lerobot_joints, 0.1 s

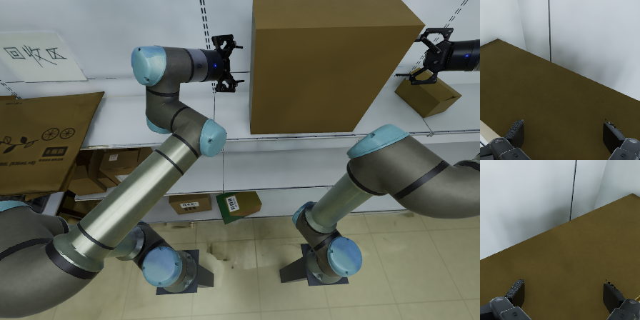R joints 29 -81 54 -21 -32 -201, 506 -481 1365, 57 72 -39, -56 0 -83, 88. L joints 50 -104 98 -150 -97 70, 503 14 1368, 62 -67 -41, 55 0 83, 88. Camera -87 43 1757, 53 -2 -85, -5 -100 -1
{"right_j1.pos": 28.7, "right_j2.pos": -80.7, "right_j3.pos": 54.0, "right_j4.pos": -20.6, "right_j5.pos": -31.9, "right_j6.pos": -201.0, "right_grip.pos": 100, "left_j1.pos": 49.6, "left_j2.pos": -103.8, "left_j3.pos": 98.3, "left_j4.pos": -150.1, "left_j5.pos": -96.5, "left_j6.pos": 69.6, "left_grip.pos": 100}

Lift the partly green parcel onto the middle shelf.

{"right_j1.pos": 27.9, "right_j2.pos": -82.2, "right_j3.pos": 57.8, "right_j4.pos": -21.9, "right_j5.pos": -32.4, "right_j6.pos": -202.2, "right_grip.pos": 100, "left_j1.pos": 48.6, "left_j2.pos": -105.1, "left_j3.pos": 101.0, "left_j4.pos": -151.0, "left_j5.pos": -95.6, "left_j6.pos": 69.2, "left_grip.pos": 100}
